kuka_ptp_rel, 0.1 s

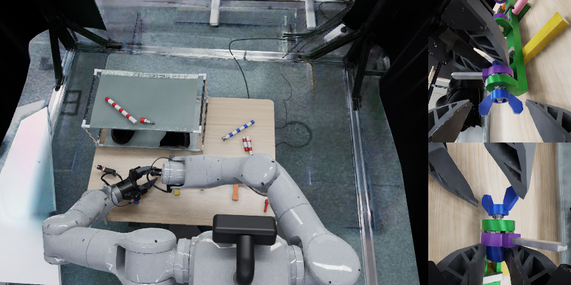R joints -18 -113 -32 -58 77 43 -7, 349 259 57, 27 28 -92, 96 -2 28, 21. L joints 67 -21 -6 -64 35 -42 45, 342 322 58, 60 -72 -36, -50 1 -87, 58. Camera -23 53 1304, 38 2 -92, 5 -100 0

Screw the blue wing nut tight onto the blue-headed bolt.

R: GRIP(8.3)
L: PTP_REL {A1 0.18, A2 0.88, A3 0.05, A4 0.40, A5 0.73, A6 -1.11, A7 1.22}
L: GRIP(57.6)
